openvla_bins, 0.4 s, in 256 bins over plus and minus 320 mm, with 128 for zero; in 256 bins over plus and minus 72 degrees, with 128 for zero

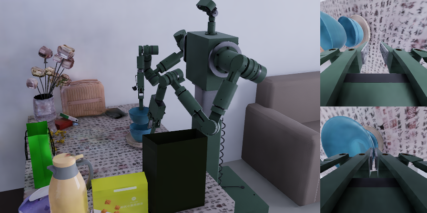R -114 5 2028, 1 98 17, -4 -17 98, 4. L -48 120 1790, -19 70 69, 39 70 -60, 30. Base. Camera 903, 0 -94 -34

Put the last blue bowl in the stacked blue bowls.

129 130 128 128 127 128 0 128 128 128 128 128 128 96 128 128 128
